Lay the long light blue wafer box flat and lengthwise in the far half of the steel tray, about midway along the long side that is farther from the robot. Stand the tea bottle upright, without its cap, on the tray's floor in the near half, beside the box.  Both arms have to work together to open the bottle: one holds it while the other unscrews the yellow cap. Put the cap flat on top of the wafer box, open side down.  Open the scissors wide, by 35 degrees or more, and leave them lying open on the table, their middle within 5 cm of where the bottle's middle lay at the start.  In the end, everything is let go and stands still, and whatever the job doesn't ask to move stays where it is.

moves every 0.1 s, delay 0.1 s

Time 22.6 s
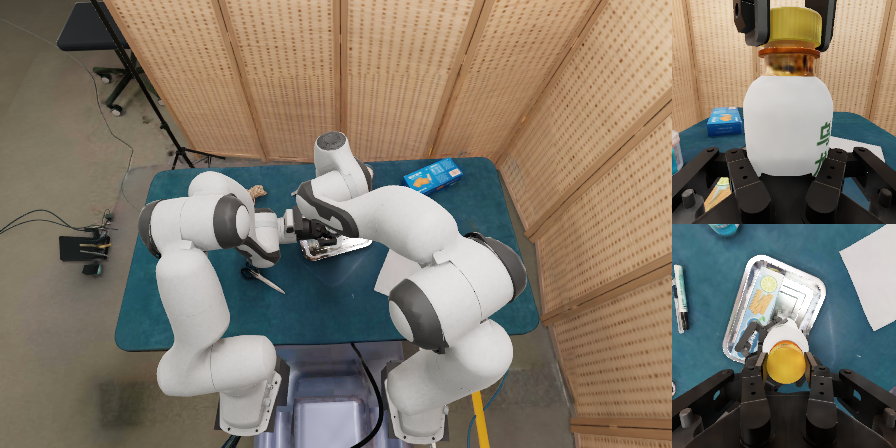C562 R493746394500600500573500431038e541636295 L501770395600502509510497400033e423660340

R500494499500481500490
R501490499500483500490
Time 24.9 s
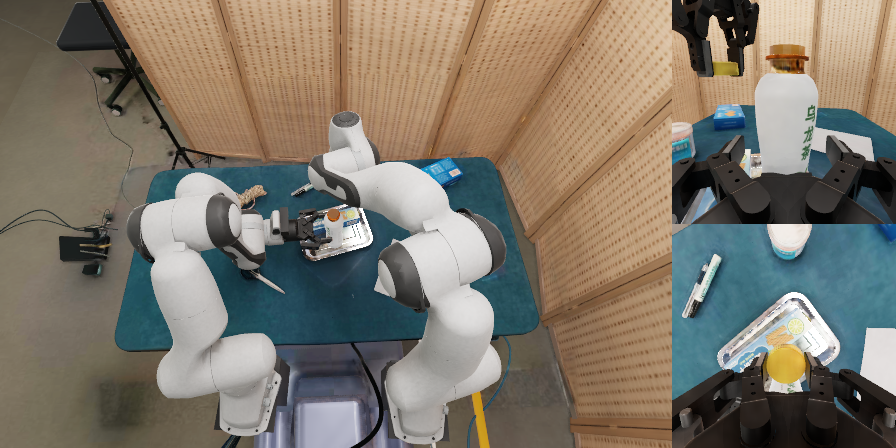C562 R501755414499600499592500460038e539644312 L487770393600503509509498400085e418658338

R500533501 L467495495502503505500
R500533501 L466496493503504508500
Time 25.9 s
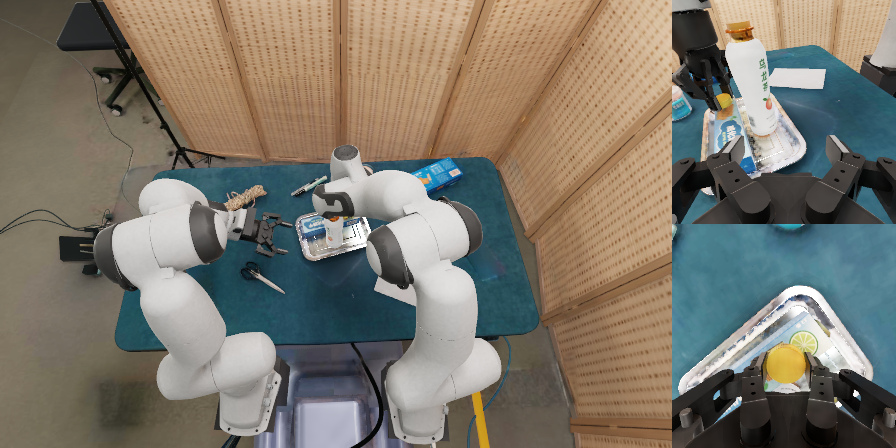C562 R501786414499600499592500460038e535654325 L451773381587549490483511402085e417644320

R500505501 L469505488503508514500
L469506488503508514500
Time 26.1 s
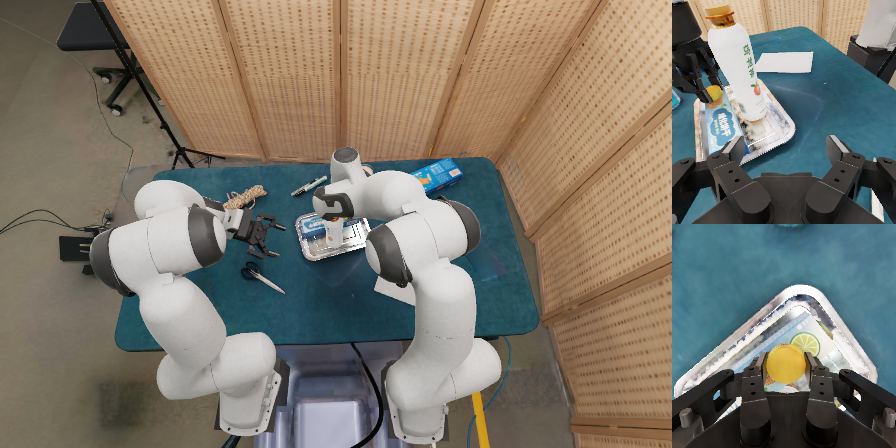C562 R501786414499600499592500460038e535654325 L444774379580558486475511404085e417643318

R500499501501500499523 L470507488503508513500
R500499500501500499523 L470509489503508513500
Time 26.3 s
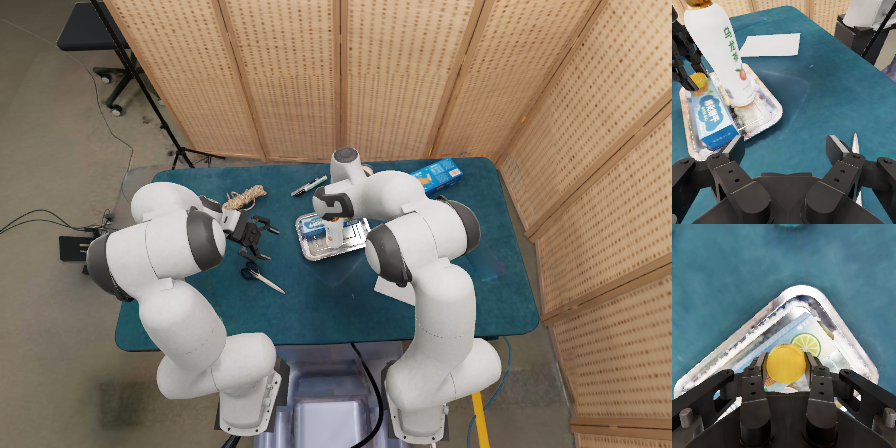C562 R501786414500600500592500460041e535654326 L438776376573566483469510406085e418642316

R500499500500500499523 L470511488503508513500
R501500499500500500516 L470512489503509513500
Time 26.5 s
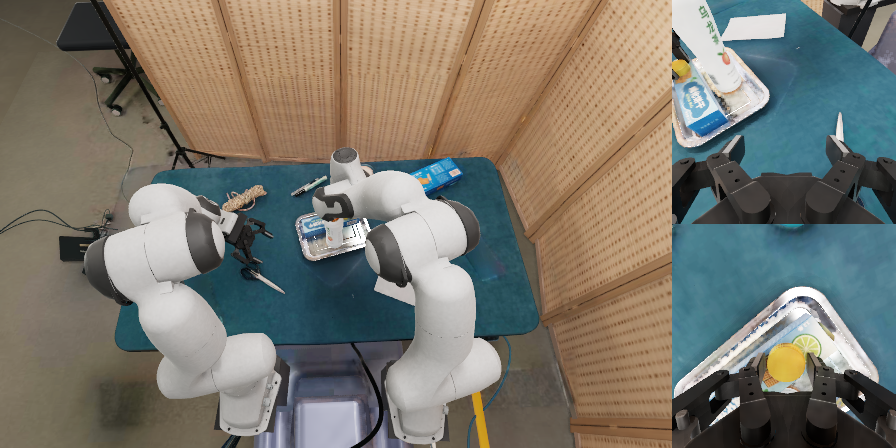C562 R501786414500600500592500460053e535654326 L433779374567572480463509407085e418641315

R501484499500500500507 L471513489502509512500
R500469500 L471513489502509512500
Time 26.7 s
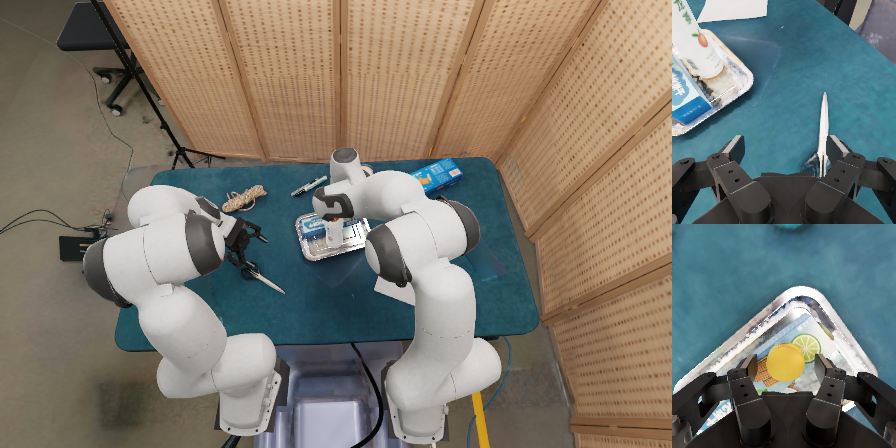C562 R501783415500600500592500460061e535653324 L425782371556579477455506411085e418641314

R500473498 L483507494501505507500
R501476500 L489505495500503505500
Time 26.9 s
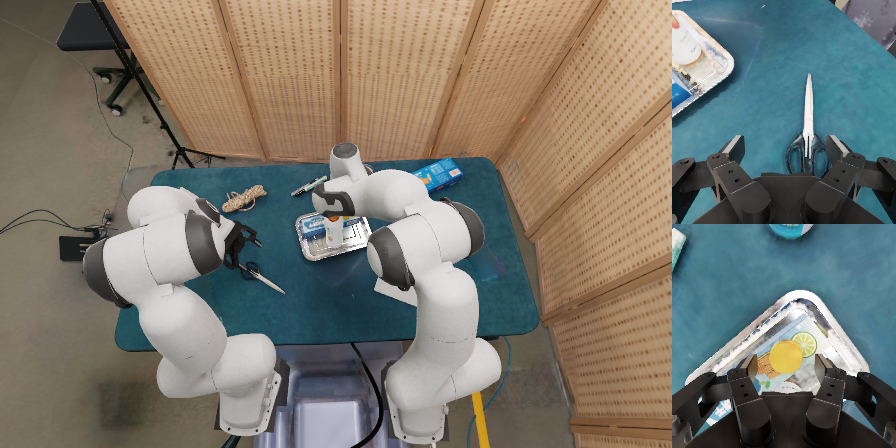C562 R501776415500600500592500460061e536651321 L422784370552582475451504413085e418641314

R502478503 L488504495500504505500
R503469505 L484507494501505507500
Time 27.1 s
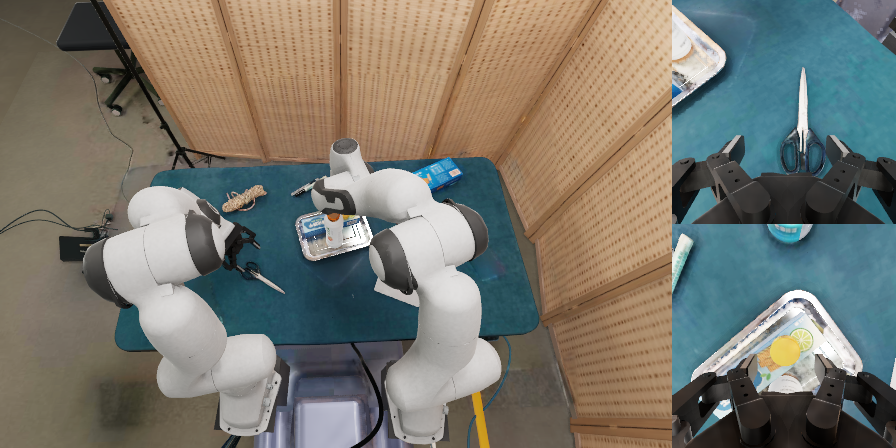C562 R502774416500600500592500460061e537649320 L420785369548584474449503414085e418641314

R502464504 L488505495500503505500
R502472504 L493502497500502503500
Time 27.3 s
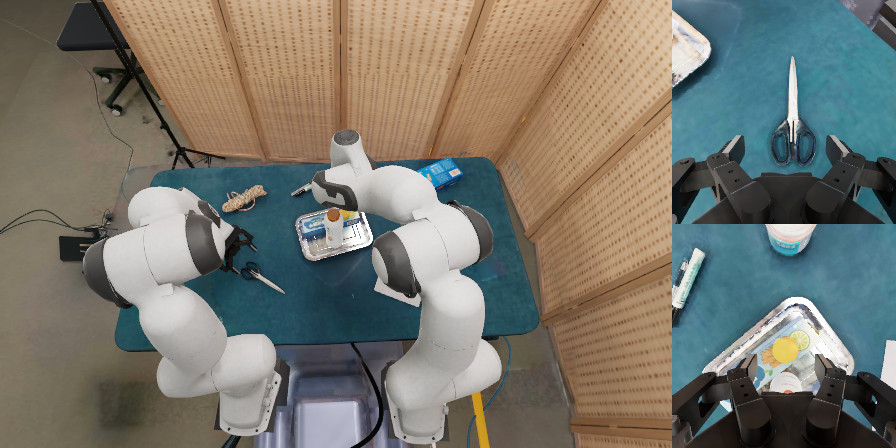C562 R502766417500600500592500460061e538648318 L417787368544586473446501416085e418641314

R502477505 L495501498
R502481504 L495501499500501502500
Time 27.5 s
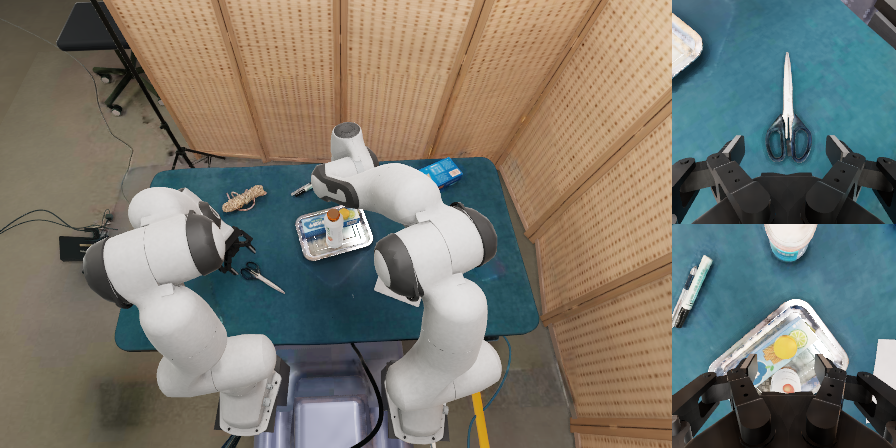C562 R503761418500600500592500460061e538647316 L416787368543586472445500416085e418641314

R501484502 L497500499
R500488501
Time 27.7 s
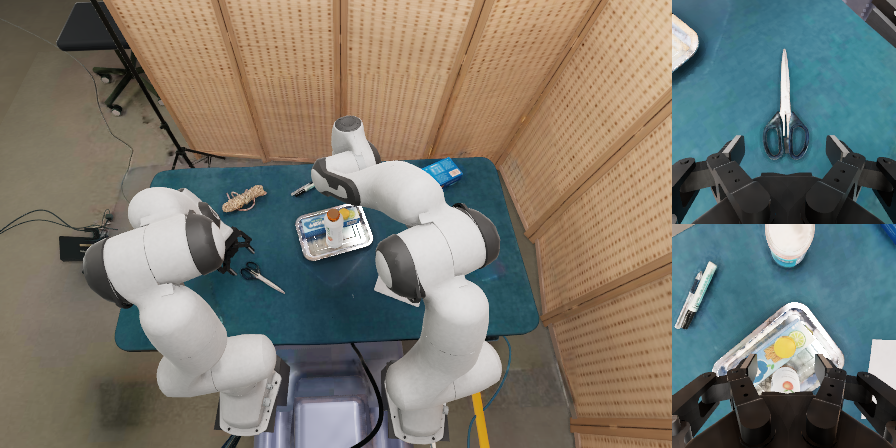C562 R503758419500600500592500460061e539646316 L415788367541587472444500417085e418641314

R501489501 L501498500
R501491500
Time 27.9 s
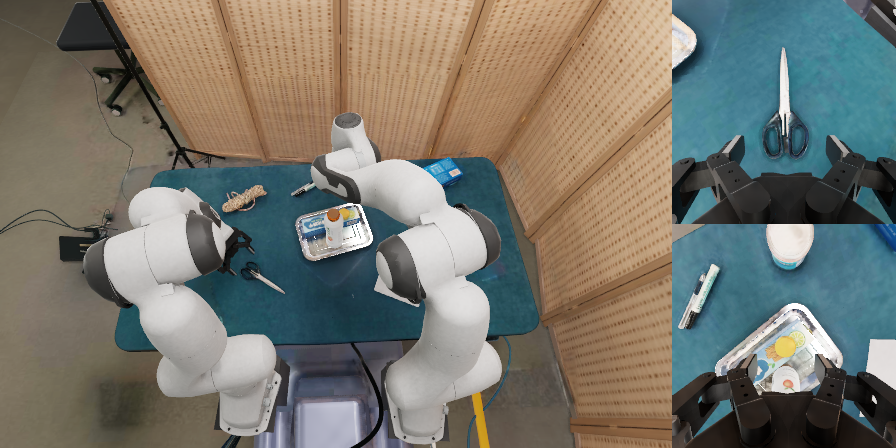C562 R503755420500600500592500460061e539646315 L415788367541587472444500417085e418641314

R501492501
R500493501
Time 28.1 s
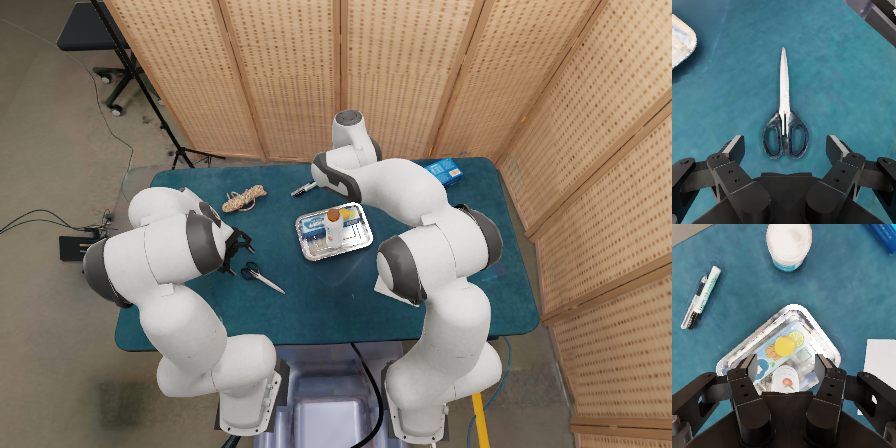C562 R504754420500600500592500460061e539645315 L415787367541587472444499417085e418641314

R500492501
R500492500
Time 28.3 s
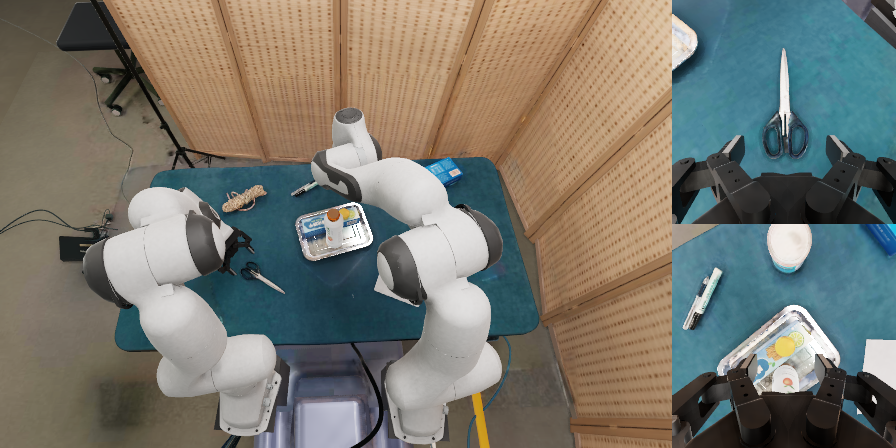C562 R504753420500600500592500460061e539645315 L415787367541587472444499417085e418641314

R500495499
R500498499
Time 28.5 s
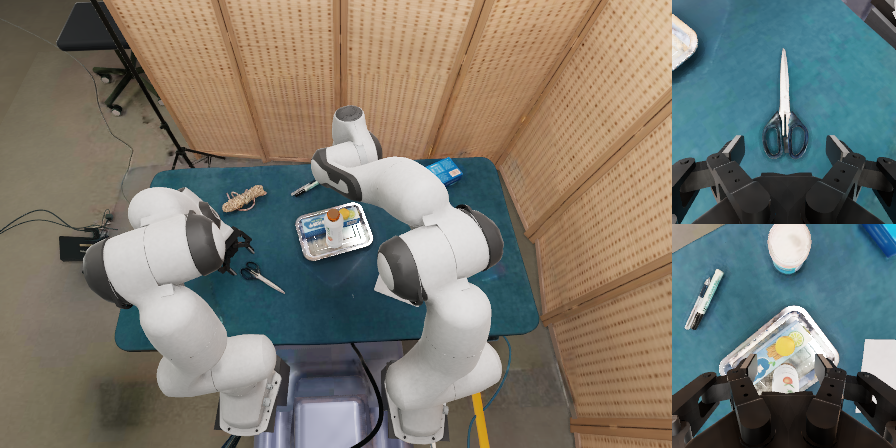C562 R504751420500600500592500460061e539645314 L415787367541587472444499417085e418641314

hold
hold
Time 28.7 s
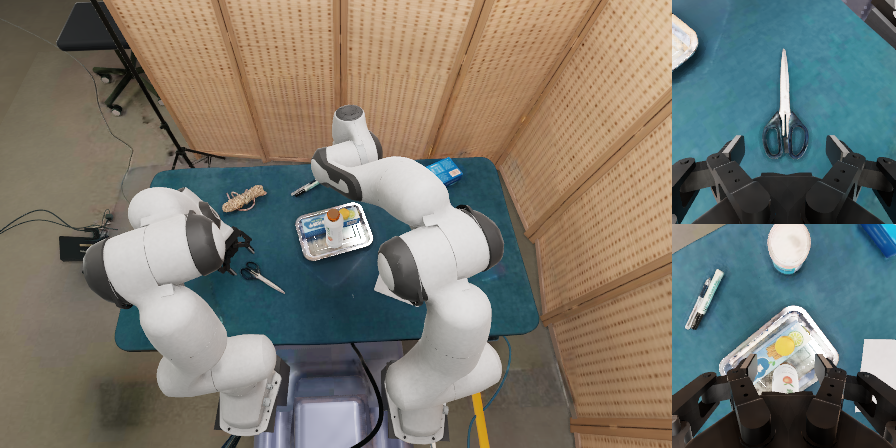C562 R504751420500600500592500460061e539645314 L415787367541587472445500417085e418641314

hold
L501503499500500499460
L502505498500500499460
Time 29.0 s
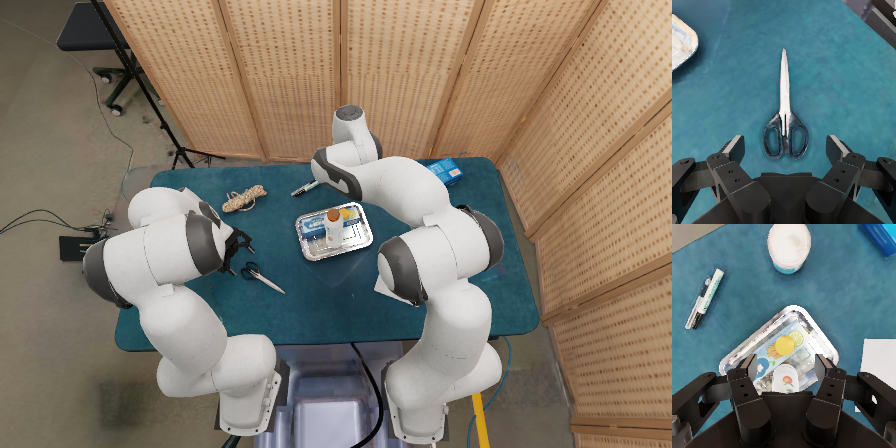C562 R504751420500600500592500460061e539645314 L415787367542587472445500417082e418641314

L503508498500500500460
L502509498500500501460
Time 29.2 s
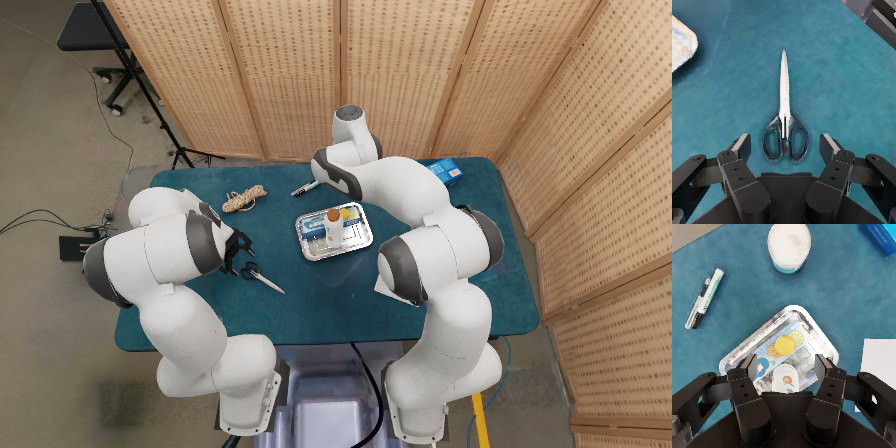C562 R504751420500600500592500460061e539645314 L416788367542586472445500417062e418641315

L503509499501500500465
L502508499500500500475
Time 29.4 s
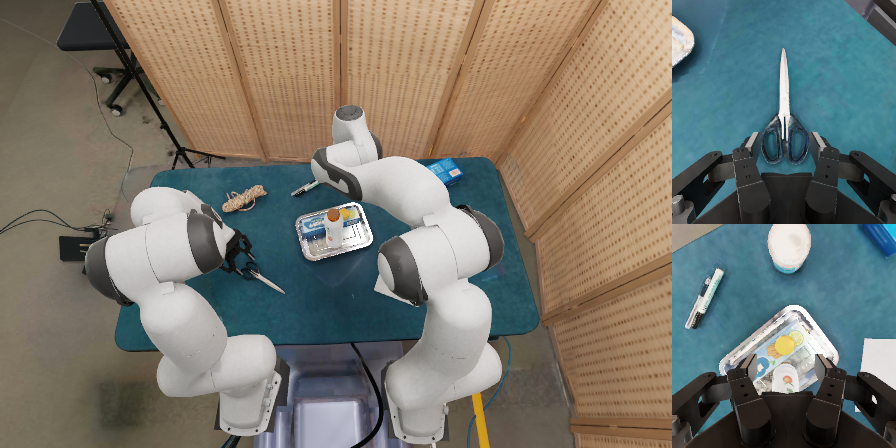C562 R504751420500600500592500460061e539645314 L417790366542586472445500417037e418642316

L502507499500500500485
L502505499500500500494
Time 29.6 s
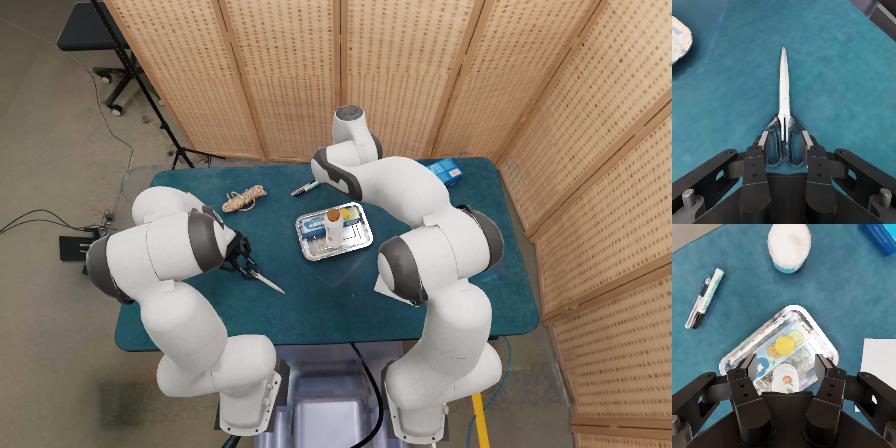C562 R504751420500600500592500460061e539645314 L417791366542586472445500417027e418642316

L501507500
L500510500
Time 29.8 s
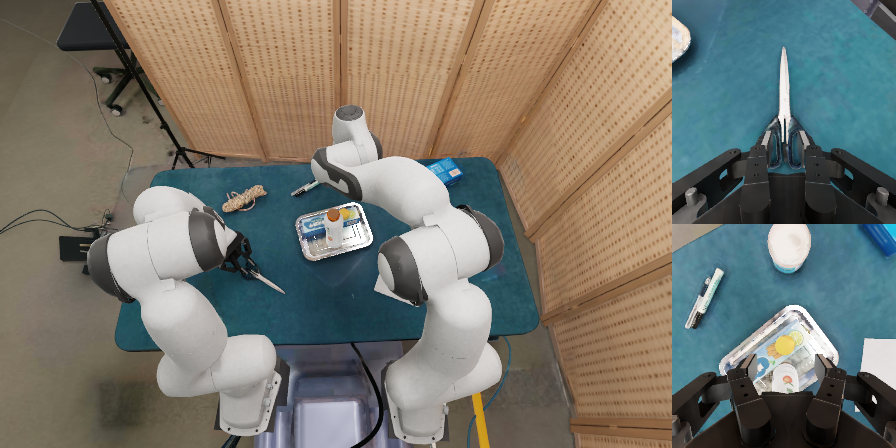C562 R504751420500600500592500460061e539645314 L417792366542586472445500417027e418642317

L500511501
L500510502
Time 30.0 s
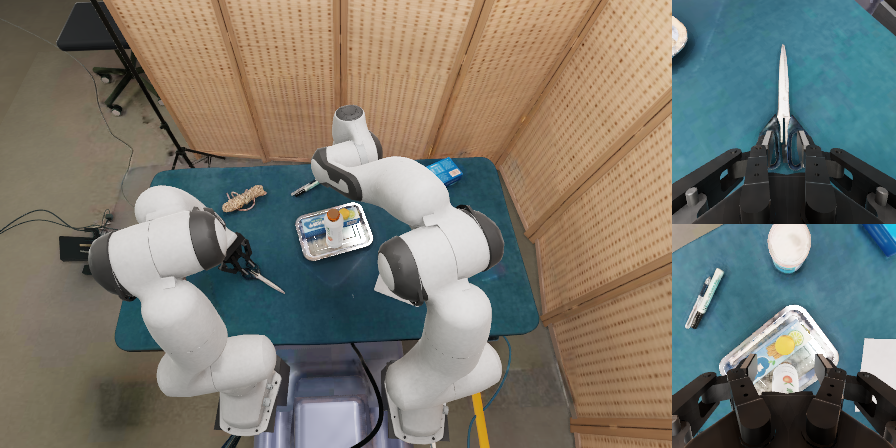C562 R504751420500600500592500460061e539645314 L417794365542586472445500417026e418643318

L500506502
L499505501
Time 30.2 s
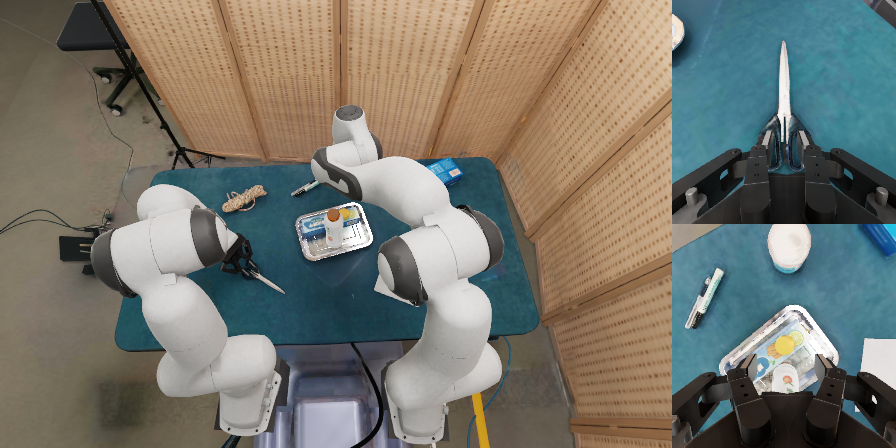C562 R504751420500600500592500460061e539645314 L417795366542586472445500417026e418644320

L500504501
L500504501
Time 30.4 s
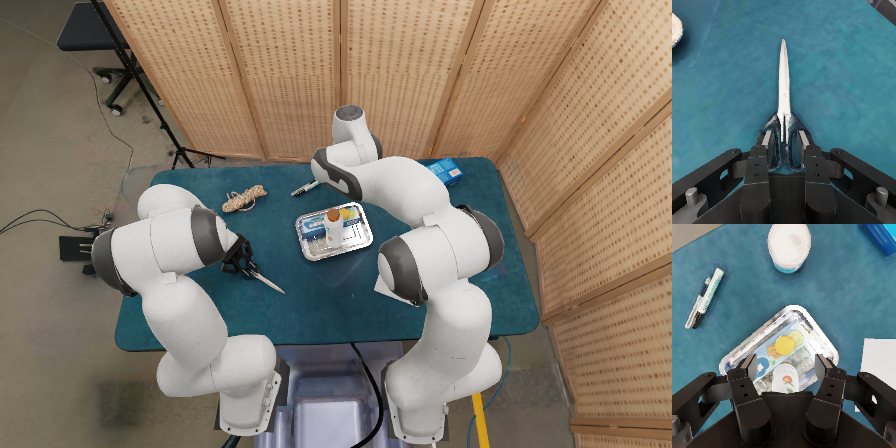C562 R504751420500600500592500460061e539645314 L417796366542586472445500417026e418644320

L500503501
L499502501
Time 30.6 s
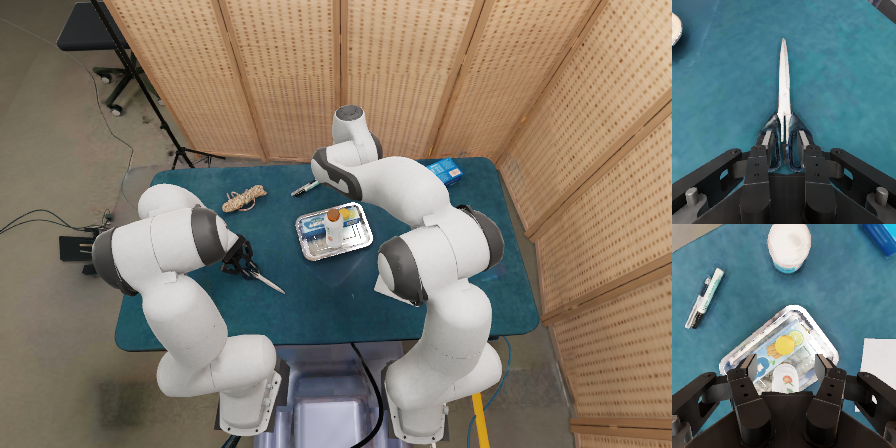C562 R504751420500600500592500460061e539645314 L417796366542586472445500417026e418644320

L499501501500500500473
L500501501500500500473
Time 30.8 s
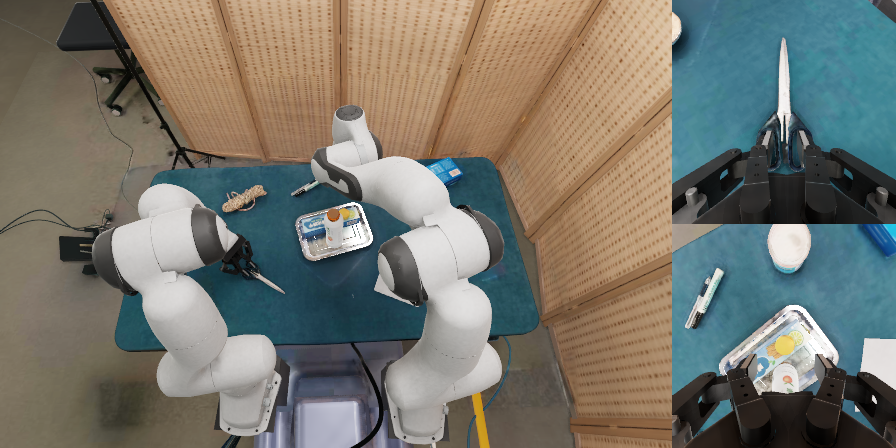C562 R504751420500600500592500460061e539645314 L417796366542586472445500416021e418644320

L500501500500500500476
L501501500500500500481
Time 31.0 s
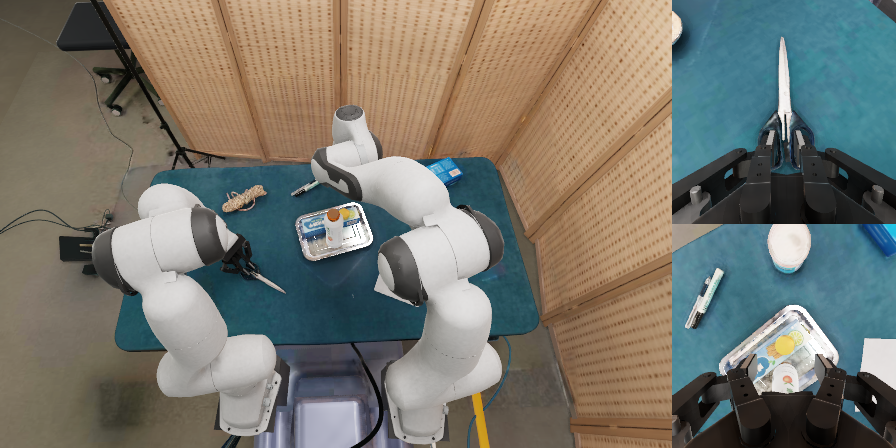C562 R504751420500600500592500460061e539645314 L417796366542586472445500416019e418644320

L500501500500500500481
L500501500500500500481
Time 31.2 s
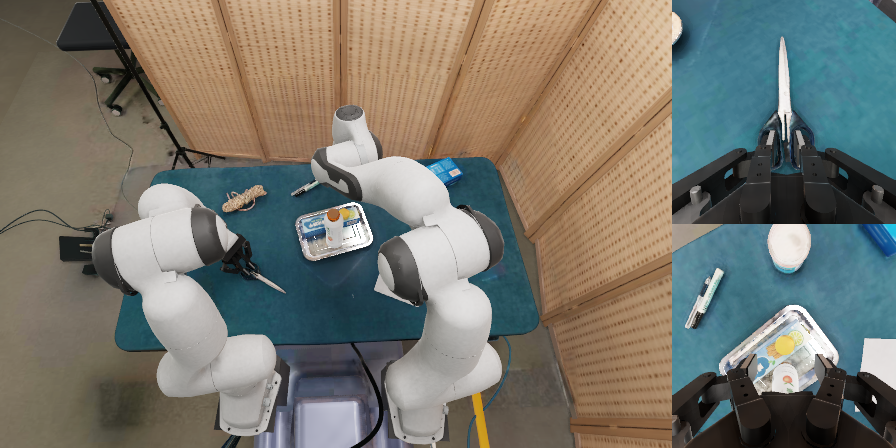C562 R504751420500600500592500460061e539645314 L417796366542586472445500416019e418644320

hold
hold
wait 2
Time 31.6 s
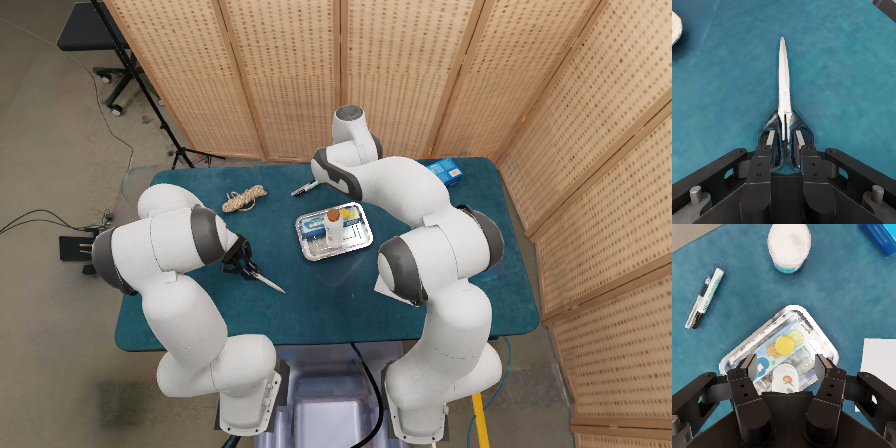C562 R504751420500600500592500460061e539645314 L417796366542586472445500416019e418644320

L500496500
L500491500
L500477500
L500466499
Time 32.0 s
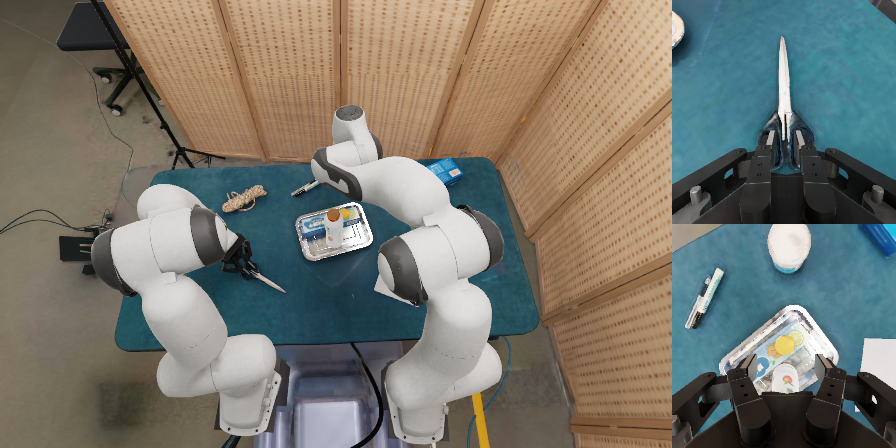C562 R504751420500600500592500460061e539645314 L417793366542586472445500416019e418643317

L499475498
L499491498
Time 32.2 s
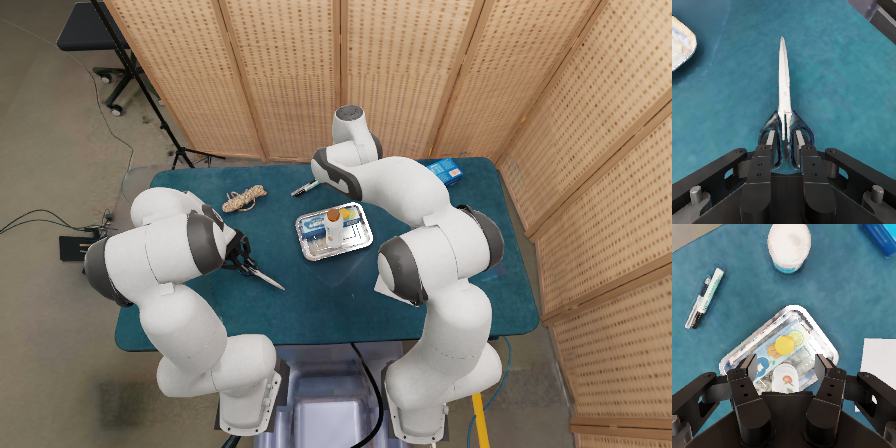C562 R504751420500600500592500460061e539645314 L417786366542586473445500416019e418640313

L500504498
hold
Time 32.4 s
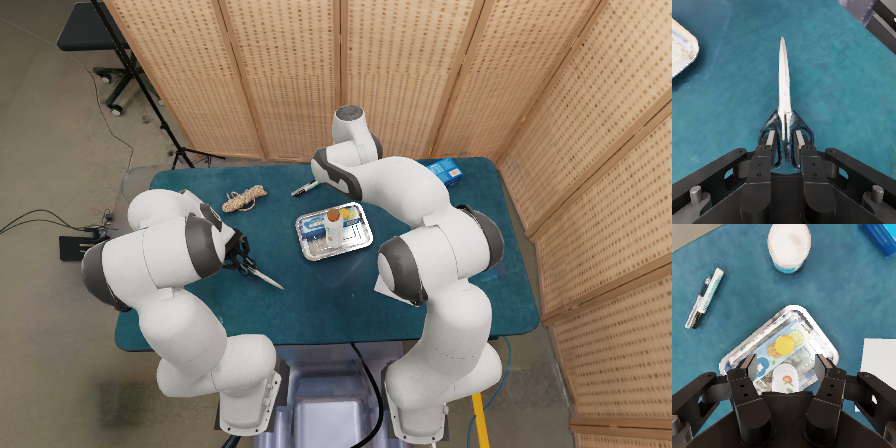C562 R504751420500600500592500460061e539645314 L417788366542586472445500416019e418640313

L500497501
L500497500
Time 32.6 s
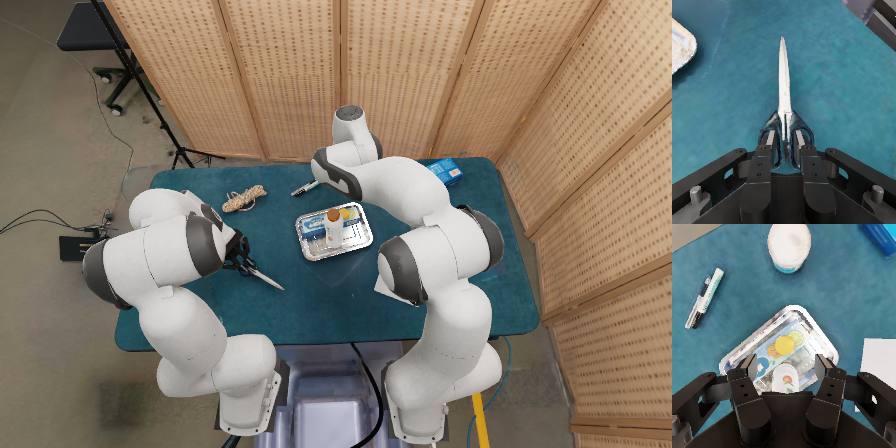C562 R504751420500600500592500460061e539645314 L417788366542586472445500417019e418640313

L500498499
L500498499
L500498499
L500498499
L500498499
L500498500
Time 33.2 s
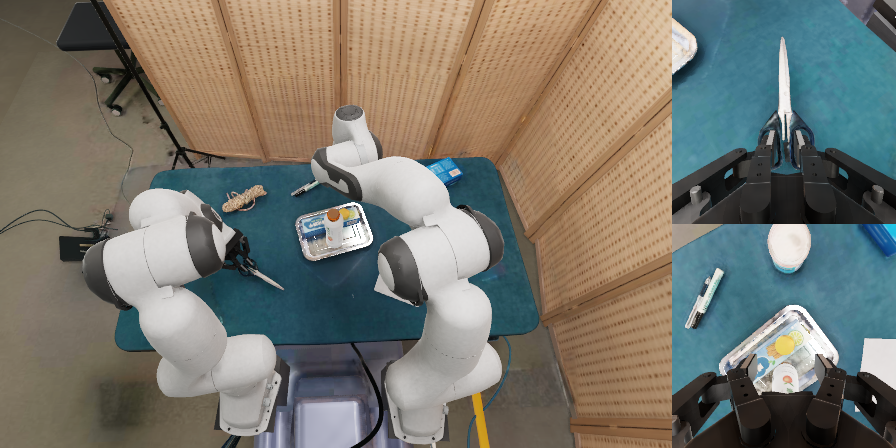C562 R504751420500600500592500460061e539645314 L417787366542586472445500416019e418640313

hold
hold
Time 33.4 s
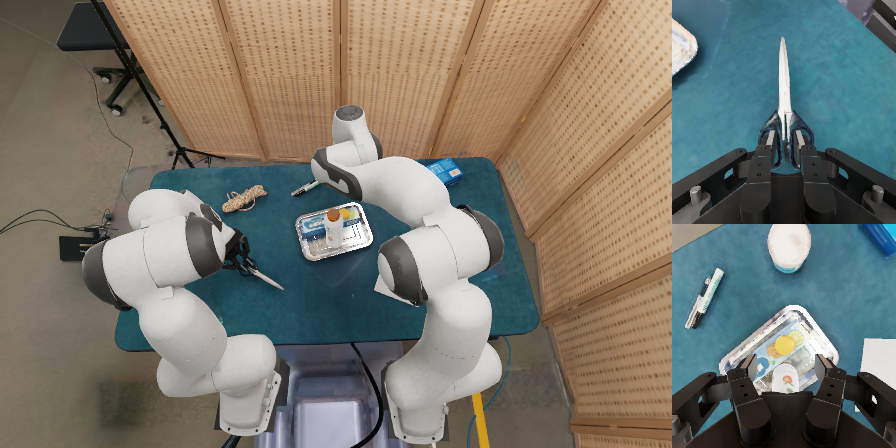C562 R504751420500600500592500460061e539645314 L417787366542586472445500416019e418640313

hold
L489500499
L478500499
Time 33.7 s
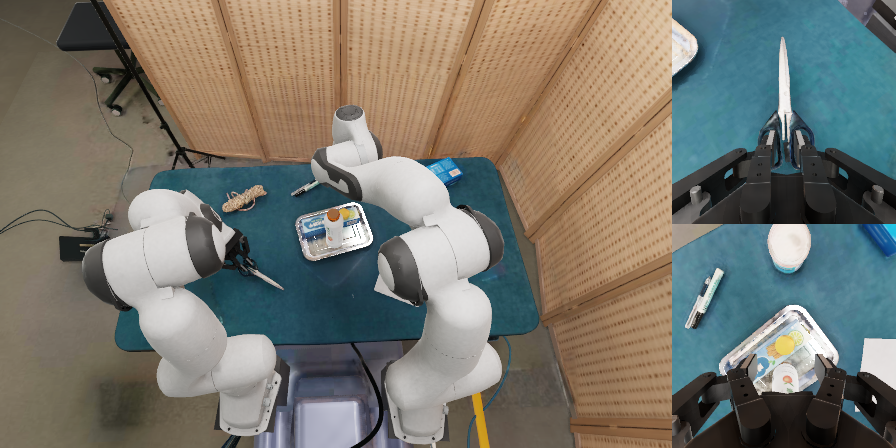C562 R504751420500600500592500460061e539645314 L416787366542587472445500416019e418640313

L466501498
L464501498
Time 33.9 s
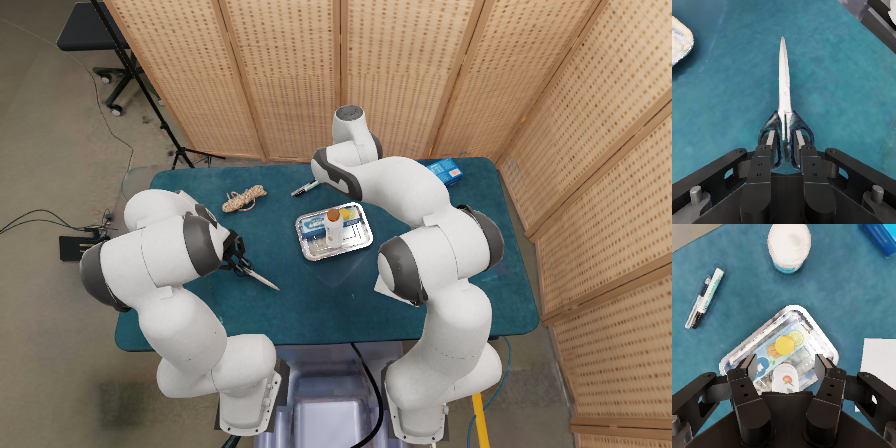C562 R504751420500600500592500460061e539645314 L410787365542587473445500416019e416641313

L465502498
L465501498
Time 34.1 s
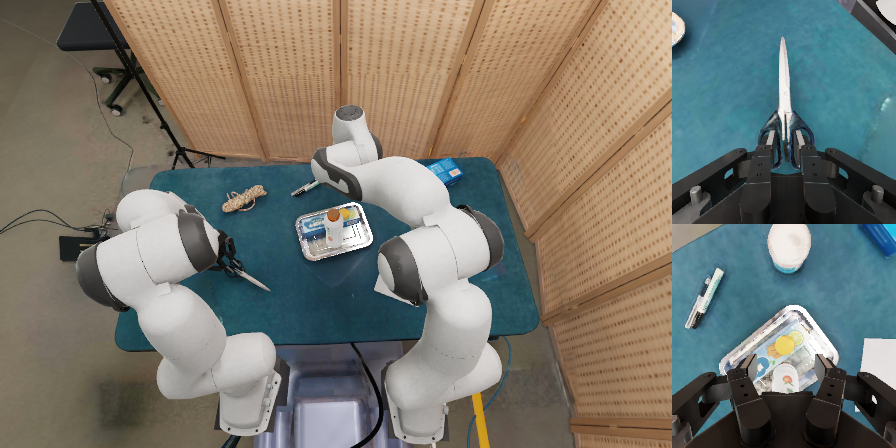C562 R504751420500600500592500460061e539645314 L402787365542587473445500416019e414641314

L464502498
L464502499
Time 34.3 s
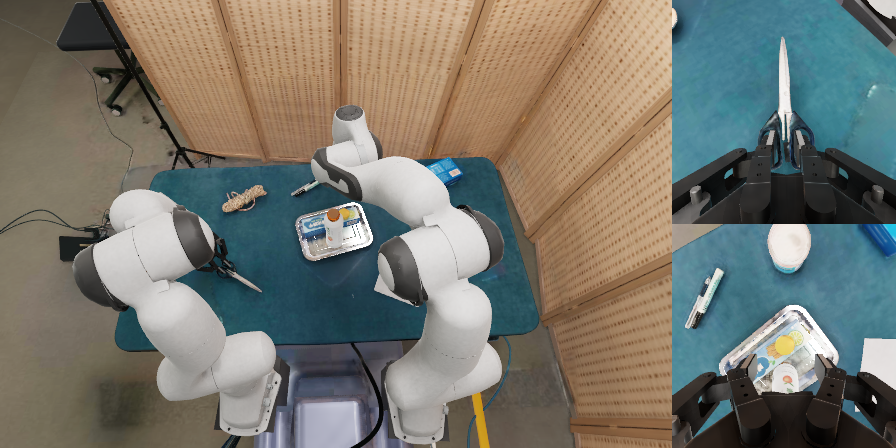C562 R504751420500600500592500460061e539645314 L393787364542587473445500416019e411643316

L465502499
L466501499
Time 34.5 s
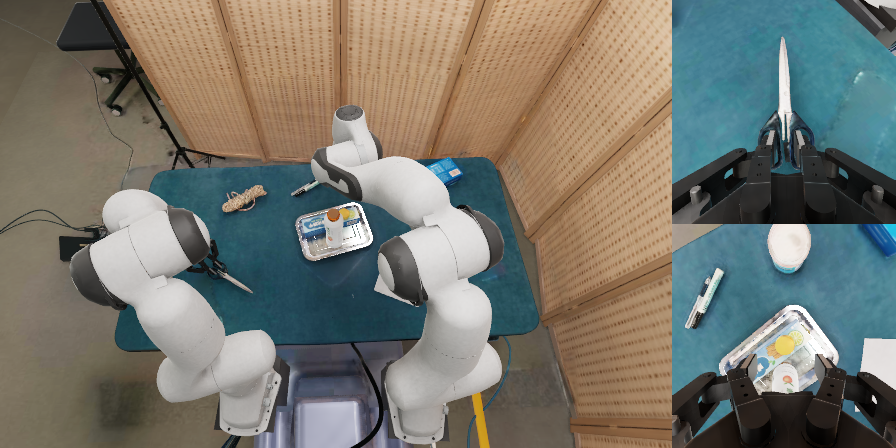C562 R504751420500600500592500460061e539645314 L388788363542587473445500416019e410644317

L465501498
L464501498
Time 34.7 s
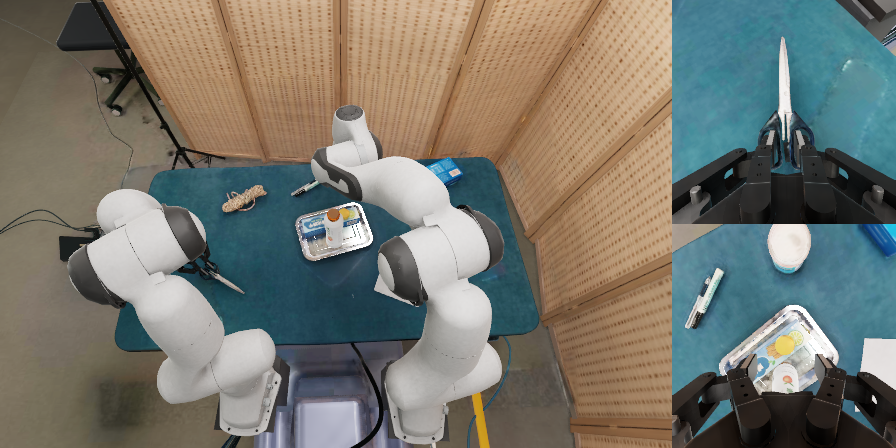C562 R504751420500600500592500460061e539645314 L379788363542587473445500416019e407645318

L466504498
L469506499
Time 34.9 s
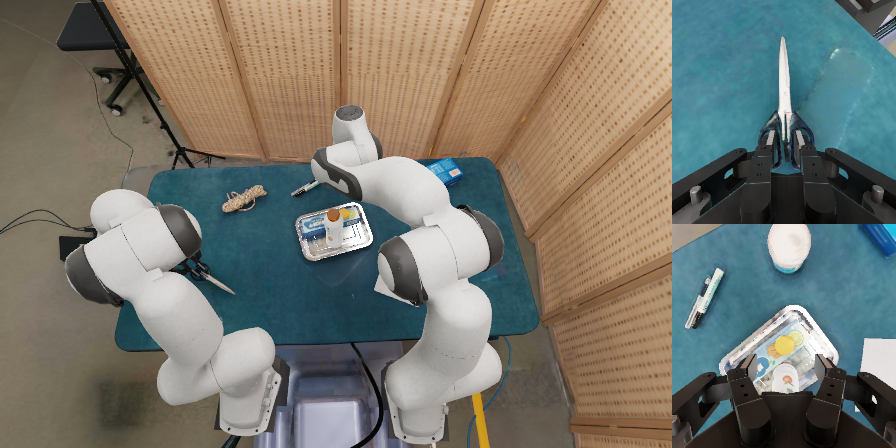C562 R504751420500600500592500460061e539645314 L372788362542587473445500416019e404647320

L480514499
L488520500
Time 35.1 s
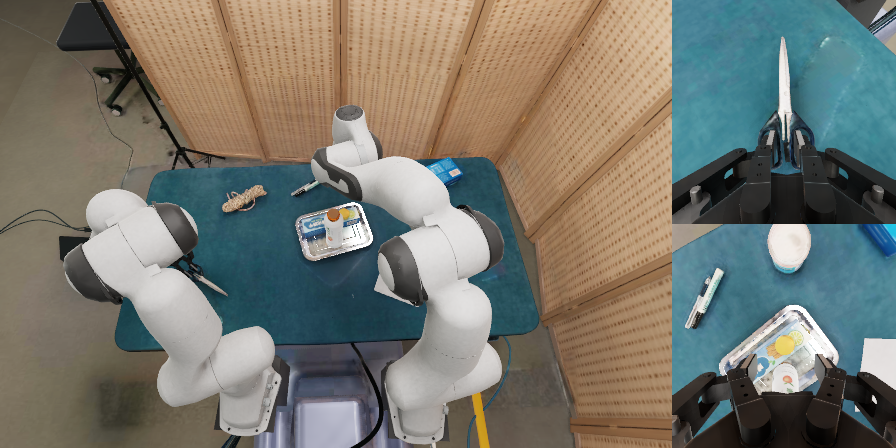C562 R504751420500600500592500460061e539645314 L368791361542586472445500416019e402650323

L497520500
L499516502
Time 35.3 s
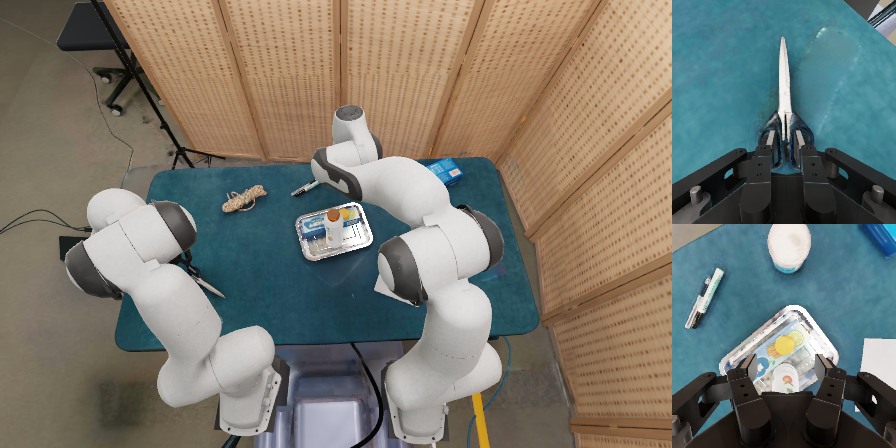C562 R504751420500600500592500460061e539645314 L367795361542586472445499417019e401652325

L500507502501500500514
L499502501
